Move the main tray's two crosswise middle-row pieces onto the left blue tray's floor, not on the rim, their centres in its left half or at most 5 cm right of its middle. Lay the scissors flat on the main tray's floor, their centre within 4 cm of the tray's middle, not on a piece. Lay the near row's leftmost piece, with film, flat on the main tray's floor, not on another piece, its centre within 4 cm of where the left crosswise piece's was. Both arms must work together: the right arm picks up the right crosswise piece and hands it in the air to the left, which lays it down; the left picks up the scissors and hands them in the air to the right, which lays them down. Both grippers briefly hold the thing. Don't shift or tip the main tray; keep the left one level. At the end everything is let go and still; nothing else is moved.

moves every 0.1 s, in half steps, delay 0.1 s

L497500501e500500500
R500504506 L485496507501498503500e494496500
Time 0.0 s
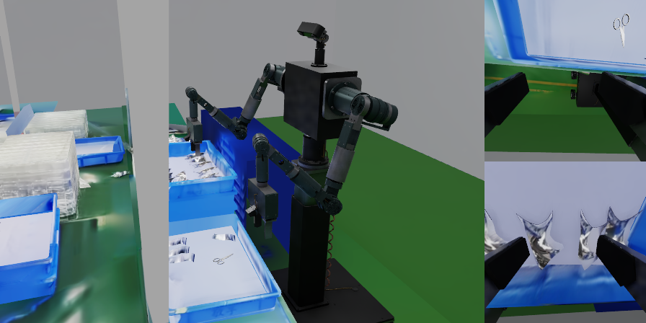C520 R441686788500600501467499594080e497668817 L515687588503600499465502594080e574669605

R500504506 L476494513502494505500e489496500
R501502504 L466492517502492507500e487494500
L458490521501490509500e483492500
L452486527503486510500e478490501
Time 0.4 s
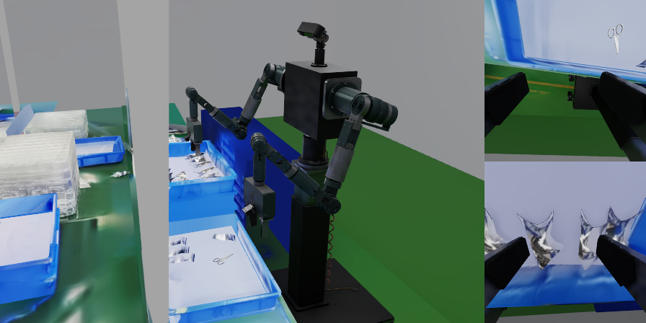C520 R441686788500600501467499594080e497668817 L510686590500600499460501592080e573668605

L445484533505484510500e475488499
L438482537504482512500e475486499
L434480542506480513500e472484500
L433478550509478512500e470482502
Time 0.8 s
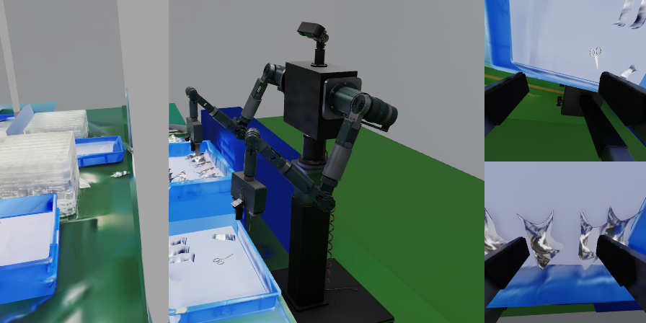C520 R441686788500600501467499595080e497668817 L498683597492600501447494585080e568666605

L431476554509476512500e468480501
L430474557510476512500e468480501
L430470564512476513500e465478502
L430468568513474511500e465476502
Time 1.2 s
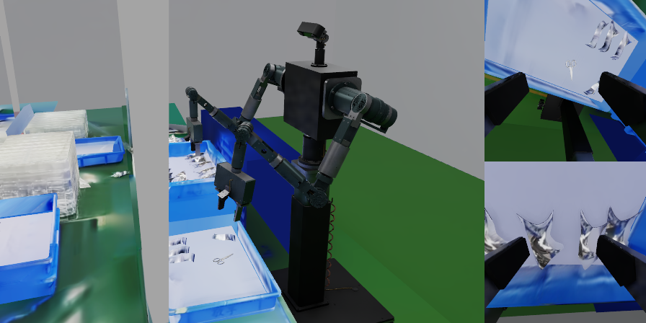C520 R441686788500600501467499595080e497668817 L484679609482598506433484572080e562662605

L432466571516472510500e463474501
L437466573516472510500e465472502
L440466576516474508500e465472502
L444464578519474507500e464470504
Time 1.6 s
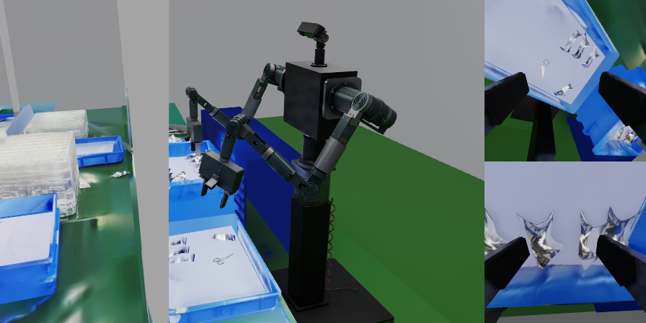C520 R441686788500600501467499595080e497668817 L469673624473596512420471553080e555657606

L448464577519472505500e466470505
L453464576518472502500e466468505
L457464576518474502500e467468503
L462466575521476501500e471470504
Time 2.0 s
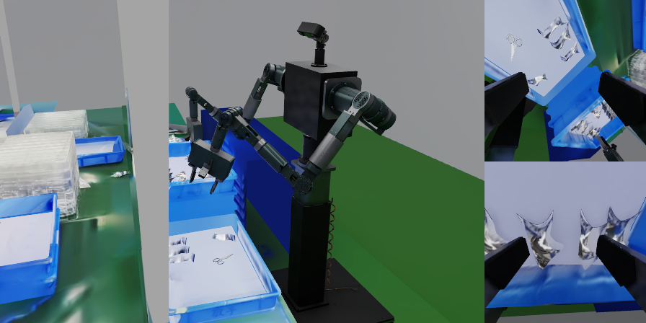C520 R441686788500600501467499595080e497668817 L459667640467593519412463529080e548651607

L468470571520476499500e473470505
L472470566518476498500e475472506
L475472563517478500500e477472504
L478474560515480499500e480474503
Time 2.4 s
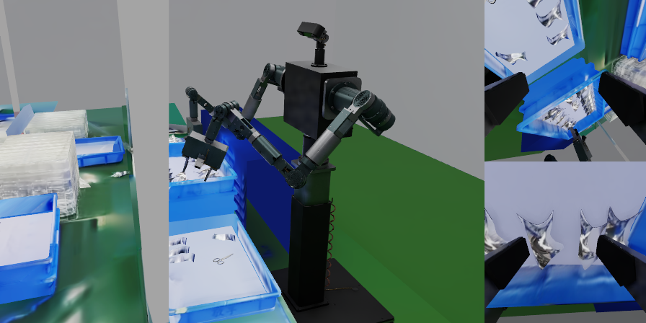C520 R441686788500600501467499595080e497668817 L452661654464589526408461506080e542645608

L485478554514482497500e479474505
L487478548514484497500e483478505
L489482543512486496500e485480505
L491484537510488497500e488482504
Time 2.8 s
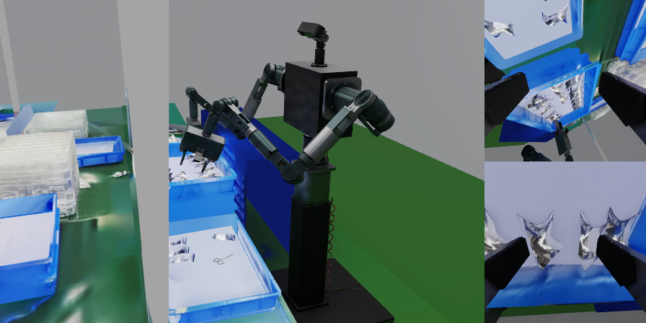C520 R441686788500600501467499595080e497668817 L448658665462588530408464488080e539641608

L492486529509490499500e491486501
L495488519507494498500e494490500
L498492512e496492501
L499494508e497496501
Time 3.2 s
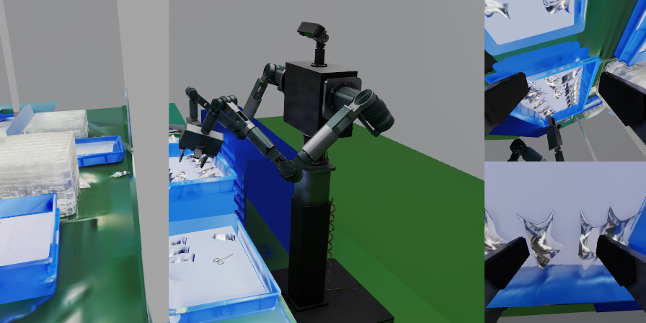C520 R441686788500600501467499595080e497668817 L447656670461587532408466481080e537638609

L501494504
L501494504
L499494504
L499496504
L501496503
L499498502
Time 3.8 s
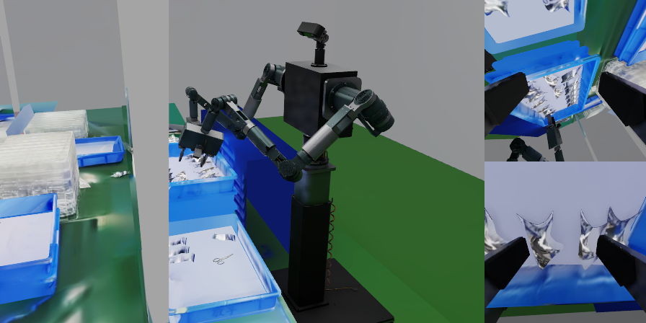C520 R441686788500600501467499595080e497669817 L447656671461586532408466481080e537638609

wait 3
R499500497e501500498
R498502493500506500500e499500496
R495502490498514499500e499500491
R491502484496520501500e499500485
R489504477496526501500e499500480
R489506471496532499500e498498476
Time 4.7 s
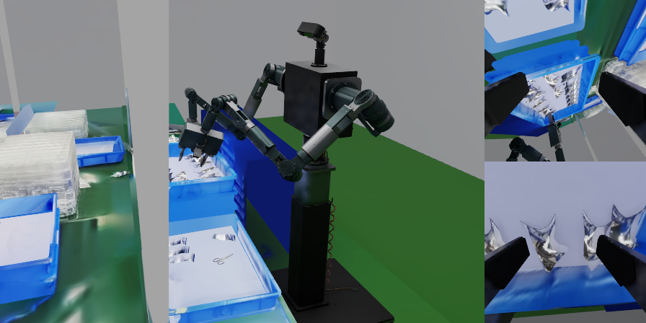C520 R440686786500600499479501598080e497669815 L447655671461586532408466480080e536638609

R488504468496536499500e498498471
R488504464494538498500e498498470
R485506458494540498500e499496468
R486506457494544498500e500496466
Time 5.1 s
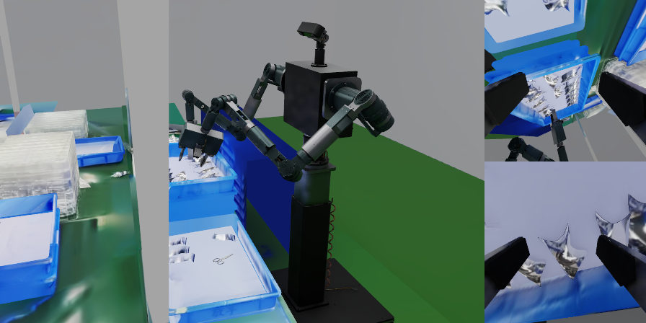C520 R437688779501600496508504600080e496668809 L447655671461586532408466480080e536638609

R487504453492546497500e500494464
R486504450493548495500e499492461
R487504448494550493500e498492459
R488502445494548493500e500490460
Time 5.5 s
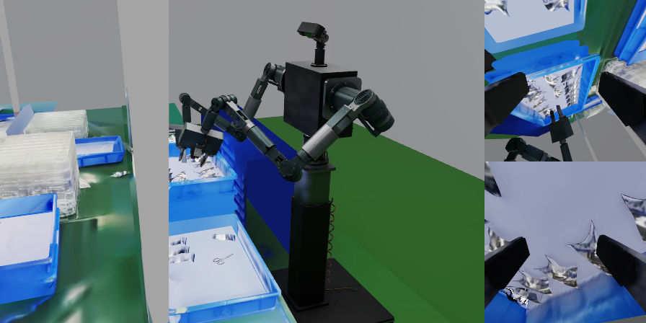C520 R433689769501600491544508589080e496667801 L447655671461586532408466480080e536638609

R490502445496548494500e500490460
R492502446496548494500e501490462
R492500446494546493500e501488462
R494500447495544492500e501488462
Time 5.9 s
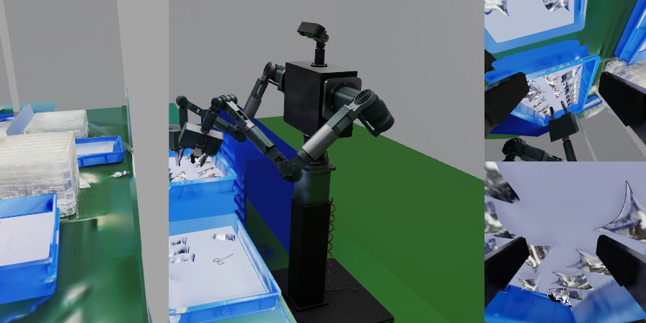C520 R431689757502599486575508566080e496664793 L447655671461586532408466480080e536638609

R496500447496542492500e500486464
R494498451496538492500e502488467
R497498454496536492500e502488471
R498498459498534495500e503490474
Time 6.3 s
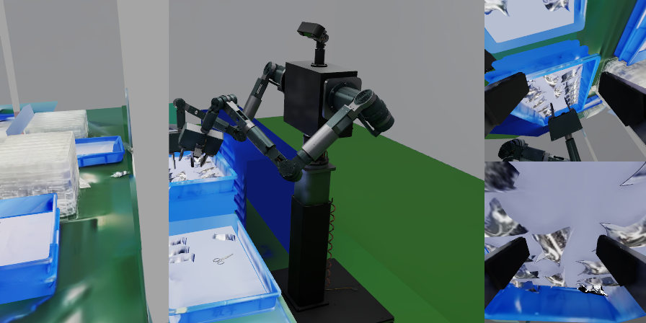C520 R430690747503598483592504539080e497662786 L447655671461586532408466480080e536638609

R499498463498528495500e503490475
R499498468498522495500e501490479
R501498475499518496500e501492485
R501498481499514497500e500494489
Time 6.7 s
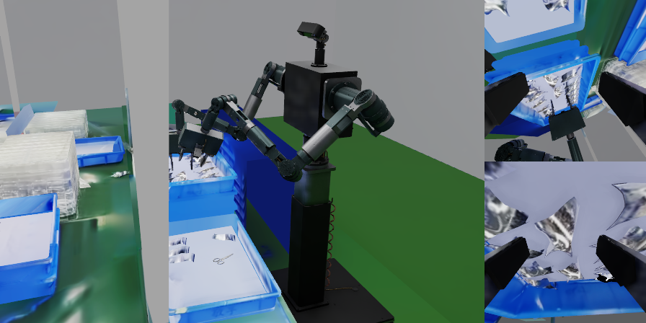C520 R429689740503598481598501519080e497660781 L447655671461586532408466480080e536638609

R500498489498508499500e500498494
Re499498496
hold
hold
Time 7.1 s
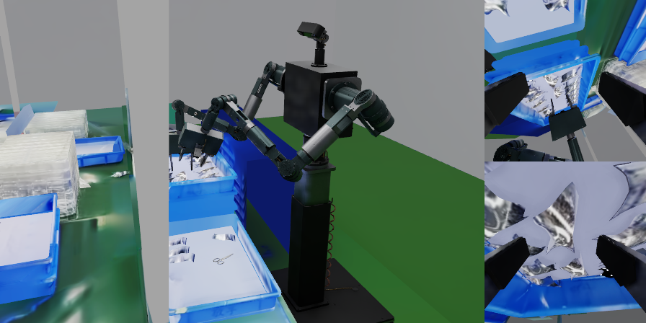C520 R430689738503598480599500514080e497659780 L447655671461586532408466480080e536638609

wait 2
R490506503500498500493
R481512506500498500493
R488508504
R496512499
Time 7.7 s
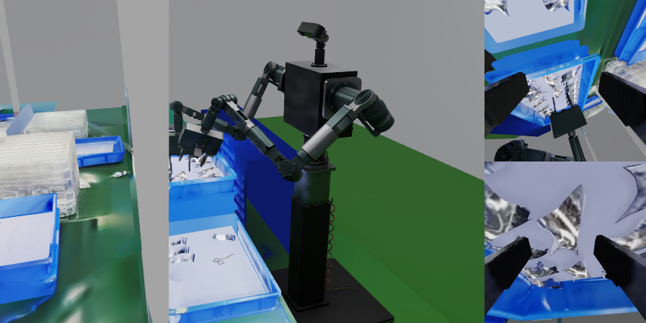C520 R428691738503598480599500514074e496659780 L447655671461586532408466480080e536638609

R499520496e498506516
R502524494e499508519
R501526496
R501518496
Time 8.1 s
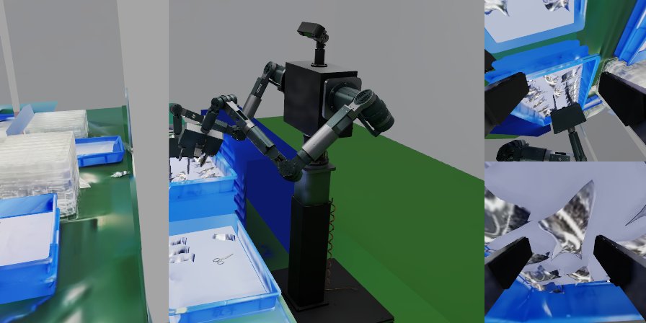C520 R427694737502598480599501514074e496660782 L447655671461586532408466480080e536638609

R501518496
R501524496
R503524497
R501516496
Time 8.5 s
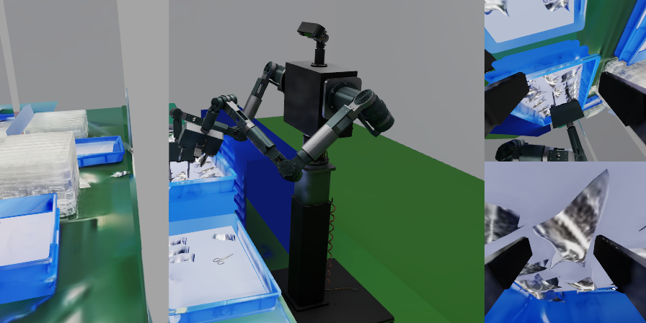C520 R426699737502598480599501514074e497661783 L447655671461586532408466480080e536638609

R501510496e495502513
R501504498500500500460e493502512
R499502502500500500460
R500500500500500500460
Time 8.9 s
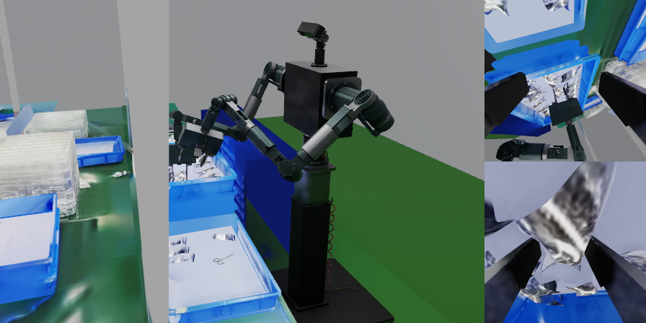C520 R427701735503598479599500514051e497662784 L447655671461586532408466480080e536638609

R500500500500500500460
R500500500500500500460
R500500500500500500460
R500488500
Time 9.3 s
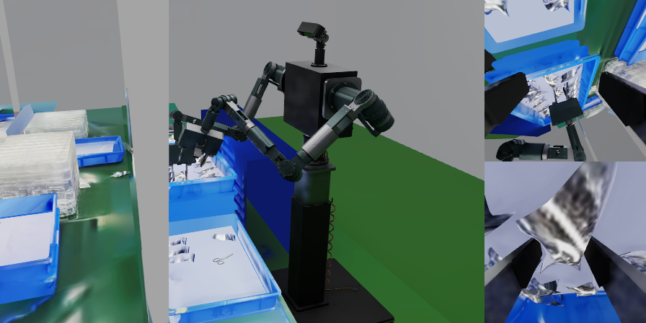C520 R427701735502598479599501514050e497662784 L447655671461586532408466480080e536638609

R500476500
R500472500
R498472499
R498472499
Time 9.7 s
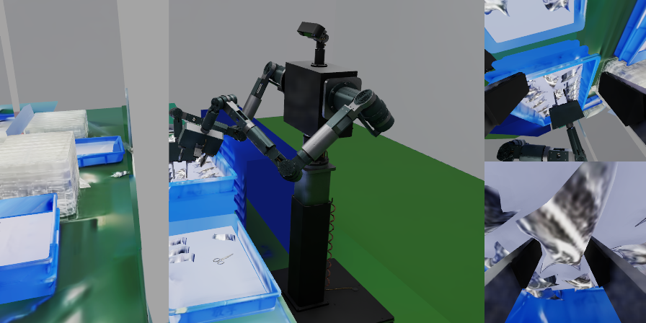C520 R428697736503598480599500515050e496661784 L447655671461586532408466480080e536638609

R498472499
R500472500
R500478500
R498490499e491496507
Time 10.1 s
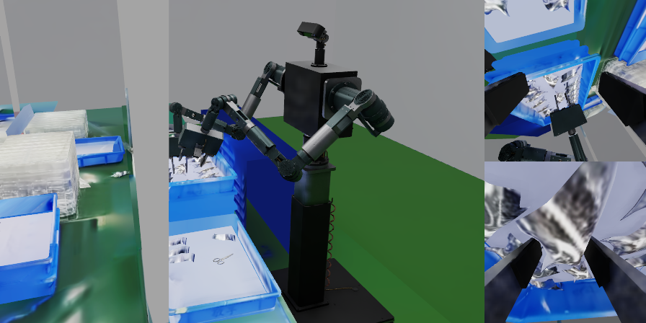C520 R428691736503598480599500515050e495659783 L447655671461586532408466480080e536638609

Re493498508
hold
hold
hold
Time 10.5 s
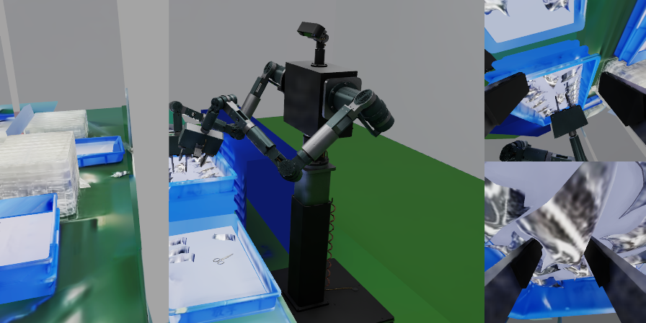C520 R427690736503598480599500514050e493658784 L447655671461586532408466480080e536638609

R499490485499498502490e494494498
R498468446499496508490e486484491
R503440399496494518490e478472484
R513420364494490523490e472462477
R531414352495488526490e468452476
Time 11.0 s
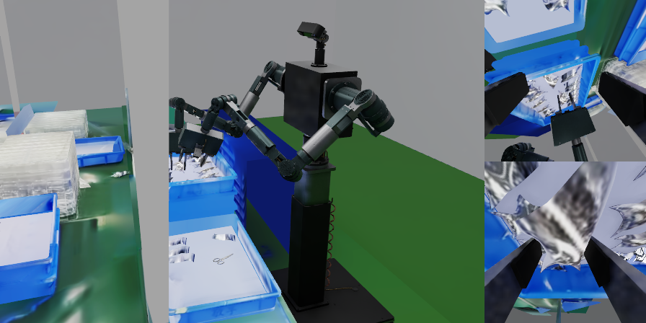C520 R428681721494597478598510517050e490654782 L447655671461586532408466480080e536638609

R546418357495490526490e468448478
R556432371496490524490e469448480
R555448397496492522490e472452483
R548466428496494516490e479462488
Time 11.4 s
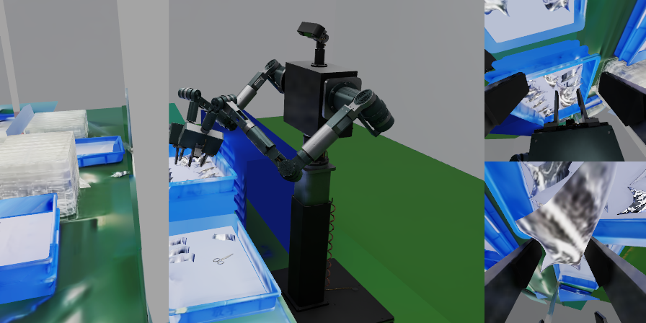C520 R438665691479594473593528523050e484644777 L447655671461586532408466480080e536638609

R530484460499496508490e488478493
R509494486e495490496
hold
hold
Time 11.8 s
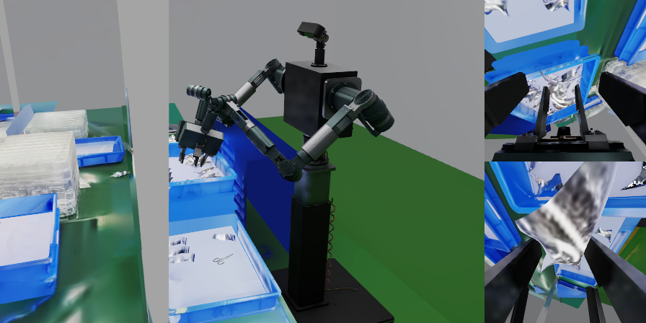C520 R444662683475592471591533525050e481639775 L447655671461586532408466480080e536638609

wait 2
R503492492
R507482486
R505486491
R505486493
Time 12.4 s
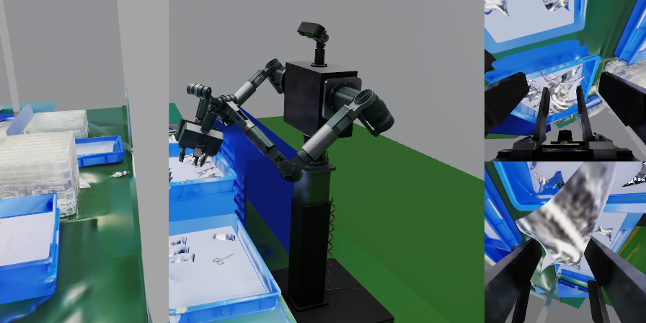C520 R444660681474592471591533525050e481638774 L447655671461586532408466480080e536638609

R509480493
R512474490e485478499
R507482492e483480505
R498492499
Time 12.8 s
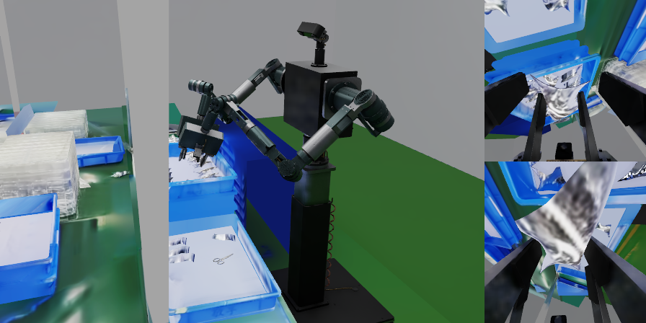C520 R447655680475592471591533525050e480635772 L447655671461586532408466480080e536638609

hold
hold
hold
L500500500500500500460
L500500500500500500460
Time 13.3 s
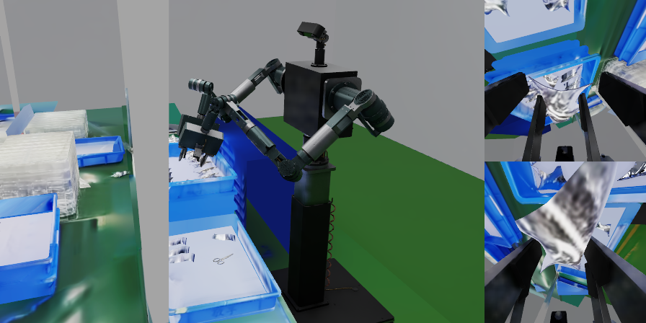C520 R446655679474592471591533525050e479634772 L447655671461586532408466481070e536638609

L500500500500500500460
L500500500500500500460
L500500500500500500460
L500500500500500500460
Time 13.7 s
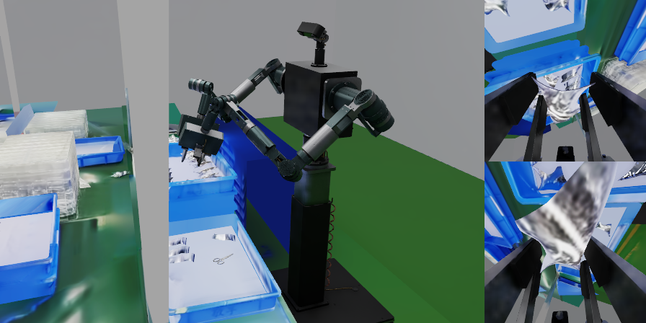C520 R446655679474592471591533524050e479634772 L447655671461586532408466481058e536638609

hold
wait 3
R500502500499500502521
R500502500499500502521
R500500500500500500513
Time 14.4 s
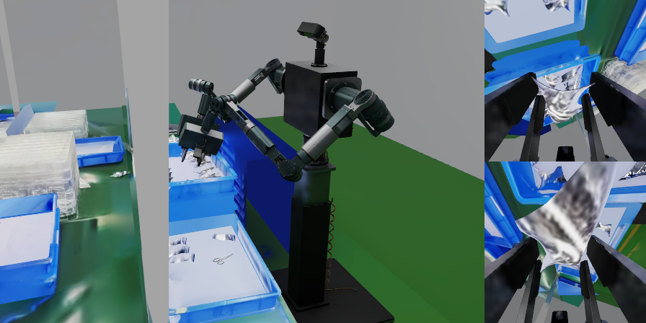C520 R446655680474592471591534524063e479634772 L447656671461586532408466481058e536638609

R500500500
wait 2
R503488503
R506478507
R508474507
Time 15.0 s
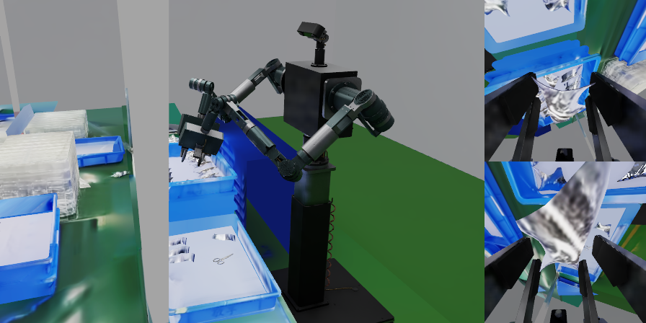C520 R447654680474592471591534525070e479633773 L447656671461586532408466481058e536638609

R505474508
R505474508e485482507
R505474508e484480509
R504482508
